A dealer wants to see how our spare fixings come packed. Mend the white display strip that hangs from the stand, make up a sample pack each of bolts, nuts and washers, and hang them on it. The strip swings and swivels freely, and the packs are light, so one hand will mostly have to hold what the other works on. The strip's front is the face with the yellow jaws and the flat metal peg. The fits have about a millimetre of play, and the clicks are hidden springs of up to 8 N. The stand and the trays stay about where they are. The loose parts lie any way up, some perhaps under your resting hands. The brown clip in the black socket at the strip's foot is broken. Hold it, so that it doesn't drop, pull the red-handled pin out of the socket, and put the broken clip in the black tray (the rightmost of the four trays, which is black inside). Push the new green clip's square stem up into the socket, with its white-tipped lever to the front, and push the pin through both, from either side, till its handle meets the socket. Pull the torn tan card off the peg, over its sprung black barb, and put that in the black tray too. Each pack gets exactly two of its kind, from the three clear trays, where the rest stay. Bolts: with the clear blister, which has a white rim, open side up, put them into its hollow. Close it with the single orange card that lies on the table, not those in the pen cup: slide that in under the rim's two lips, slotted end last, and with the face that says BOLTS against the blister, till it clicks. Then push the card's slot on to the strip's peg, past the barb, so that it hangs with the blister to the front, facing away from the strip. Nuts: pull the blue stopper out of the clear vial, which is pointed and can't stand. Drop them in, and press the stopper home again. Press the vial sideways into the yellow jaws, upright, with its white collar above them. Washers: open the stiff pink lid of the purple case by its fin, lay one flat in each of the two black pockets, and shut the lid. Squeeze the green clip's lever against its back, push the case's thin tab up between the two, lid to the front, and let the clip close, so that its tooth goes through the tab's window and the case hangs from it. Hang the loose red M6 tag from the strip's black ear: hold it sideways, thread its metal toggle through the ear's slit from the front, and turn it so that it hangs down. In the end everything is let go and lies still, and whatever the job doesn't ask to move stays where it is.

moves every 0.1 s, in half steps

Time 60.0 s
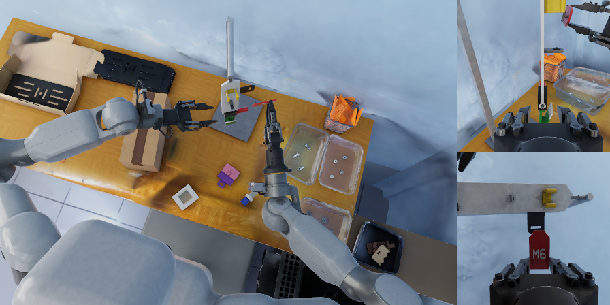C573 R528732359490476597505403476033e590709225 L491763361587544524526502404046e345730309

R486490522
R496494520
R498492513
R501496508
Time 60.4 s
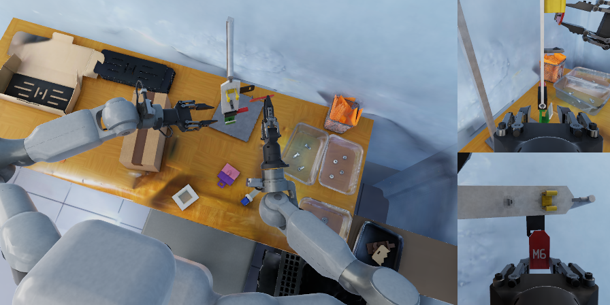C573 R527731361490475596505403476033e590710228 L491763361587544524526502404046e345730309

R501496504
hold
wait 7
R497498510502498499490 L513508506499502503500
R496498520501496497490 L525518512499504504500
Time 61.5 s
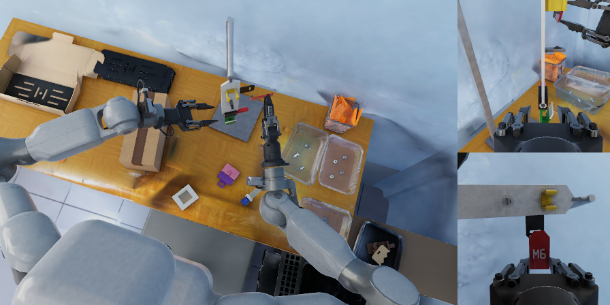C573 R527731363490475596506403476033e590710229 L492764362586545524526502403046e346731310

R496498520 L539522514
R498496511501498497490 L540524512
R496498506 L532518508e527500523
R499500503 L523514507e517490519
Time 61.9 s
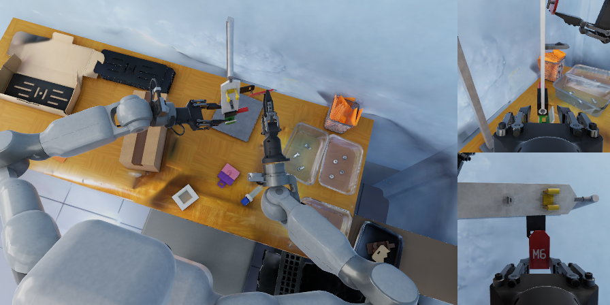C573 R527730365488475596505403475033e589710230 L499768364586545523525502403046e352733314

L513508508
L511506502
L505502502
hold
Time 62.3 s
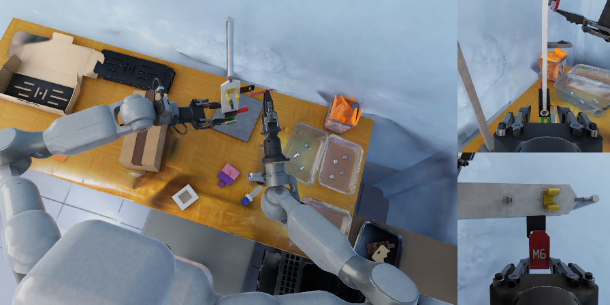C573 R527730365488475596505403475033e589710231 L500769364586546523525502403046e354732316

hold
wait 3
L501500497500500500460
L501500497500500500460
L502500499500500500465
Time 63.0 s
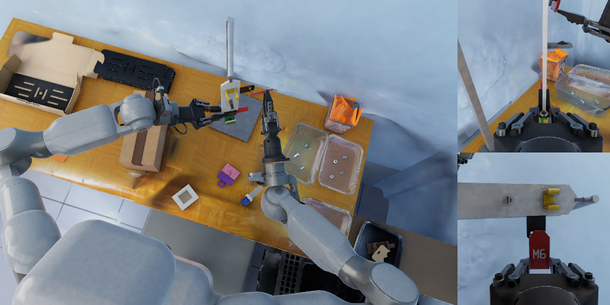C573 R527730365488475596505403475033e589710231 L500769365586546523525502403018e354732316

L501500497500500500483
L501500497500500500483
L501500497500500500483
R499500503
R498500507
R498502507
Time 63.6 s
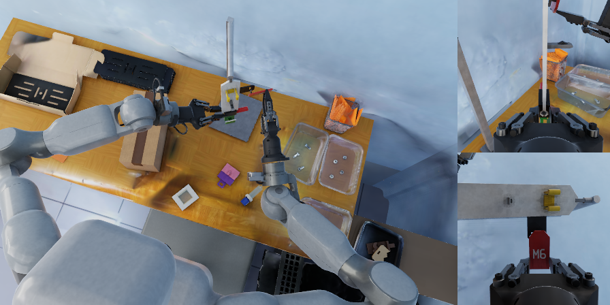C573 R526731366488475596505403475033e589710231 L500769365586546523525502403018e354732316

R500502506
R500502506 Le496480508
R500502506 Le497478510
R500502506
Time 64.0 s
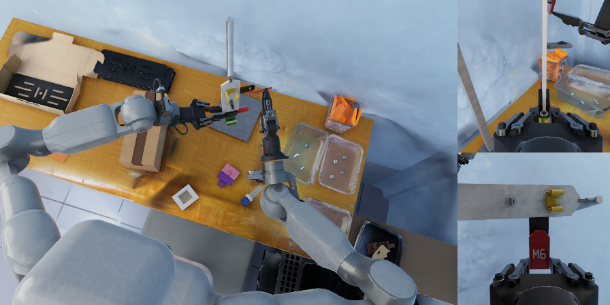C573 R526731367488475596504403475033e589711233 L501769364586546523525502403018e354730317

R500502506
R500502506498502501490
R500502506496502499490
R498502507486500496490 Le498482507
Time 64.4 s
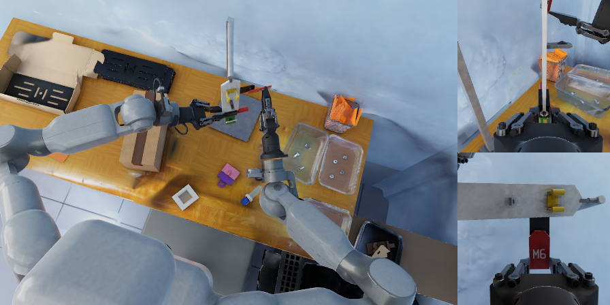C573 R526732368488478597504403478033e589710233 L501769364586545523525502403018e354729317

R500502506477500495490 Le496480508
R501492504479500495490
R501490504479500495490
R503490501489502498490
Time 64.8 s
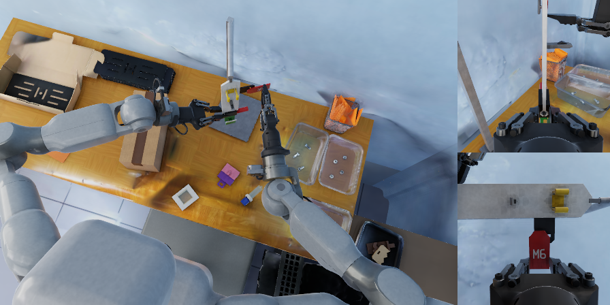C573 R525732369487493599500400493033e590705229 L501769364586546523525502403018e353727318

R502490499
R502496499
hold
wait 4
R500500500496502514490
